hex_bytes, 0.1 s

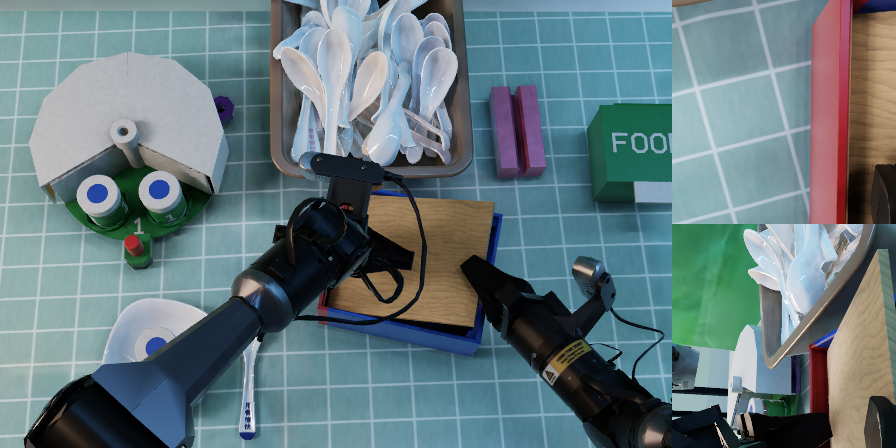R 151 920 273, -56 28 78, 36 93 -8, 5. L 16 954 308, 11 95 29, 97 -5 -22, 0. Camera 1034, 0 94 33, 100 0 0

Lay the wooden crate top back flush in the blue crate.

800800800800800800FFF800800800800800800FFF
